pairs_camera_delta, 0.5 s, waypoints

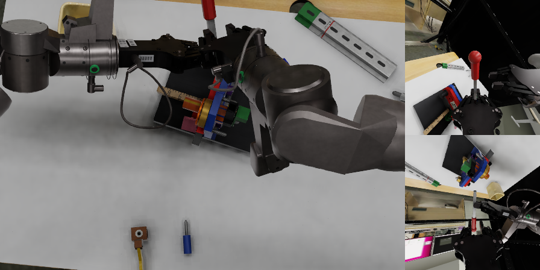R 24 -135 847, -28 -45 85, -95 27 -16, 24. L 12 -118 911, 96 -4 29, 27 45 -85, 8. Camera 1087, 0 -20 -98

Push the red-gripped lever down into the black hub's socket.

R: position x=-5 y=-11 z=+20 rotation rx=-0.5 ry=-0.5 rz=+0.1 grip=+1 | L: position x=+0 y=+0 z=+0 rotation rx=+0.0 ry=-0.1 rz=+0.0 grip=-8
